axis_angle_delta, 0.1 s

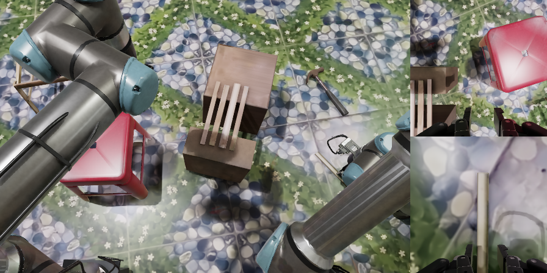R 414 -542 55, -1 0 -100, 64 -77 0, 37. L 503 178 523, 0 1 -100, 22 98 1, 34. Camera 124 -25 1156, 36 2 -93, 3 -100 -1

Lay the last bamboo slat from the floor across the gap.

right position: 0.2 0.2 -1.0; rotation: -0.32 -0.58 0.75 0.1; gripper: 3.7
left position: 0.0 0.0 0.0
